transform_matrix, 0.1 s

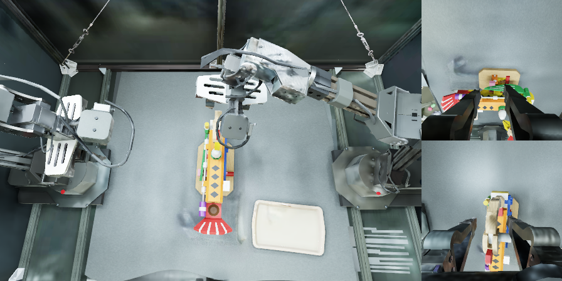R 131 6 277, 6 19 -98, -2 -98 -19, 42. L 3 272 314, -1 -31 -95, 100 -1 -1, 25. Camera -146 29 828, 32 1 -95, 1 -100 0
right matrix: 0.998 -0.024 0.059 0.131 -0.035 -0.981 0.191 0.006 0.053 -0.193 -0.980 0.277; gripper: 0.042
left matrix: 0.004 1.000 -0.011 0.003 0.951 -0.007 -0.309 0.272 -0.309 -0.010 -0.951 0.314; gripper: 0.025

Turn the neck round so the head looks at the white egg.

right matrix: 0.992 -0.109 0.056 0.119 -0.118 -0.972 0.201 -0.005 0.032 -0.206 -0.978 0.305; gripper: 0.043
left matrix: 0.004 1.000 -0.011 0.003 0.951 -0.007 -0.309 0.272 -0.309 -0.009 -0.951 0.314; gripper: 0.026
